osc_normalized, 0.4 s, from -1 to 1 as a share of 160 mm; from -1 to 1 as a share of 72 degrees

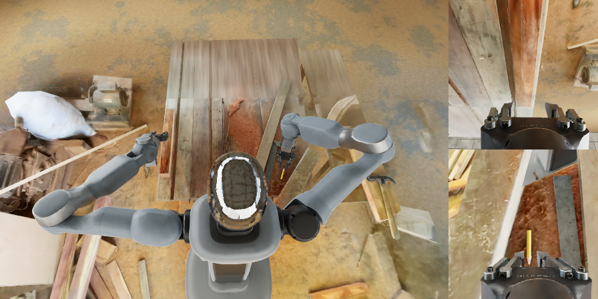R 353 -300 41, -28 -5 -96, 37 92 -15, 20. L 534 332 148, 75 -1 -66, 1 100 0, 52. Camera -161 38 1205, 48 -2 -88, -4 -100 1

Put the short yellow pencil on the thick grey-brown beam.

[-0.016, 0.000, -0.050, 0.000, 0.000, 0.000, 0.61, 0.000, 0.000, 0.000, 0.000, 0.000, 0.000, 0.00]
